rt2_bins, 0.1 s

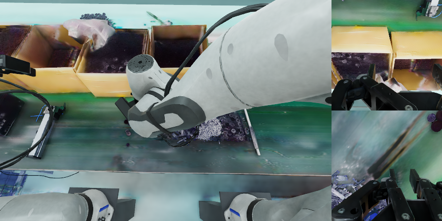R 370 92 81, 5 2 -100, 75 66 5, 28. L 346 427 380, 46 0 -89, -2 100 -1, 88. Camera 67 13 713, 46 1 -89, 3 -100 0

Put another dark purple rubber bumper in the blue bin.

0 105 148 124 127 131 125 175 128 128 128 128 128 128 0
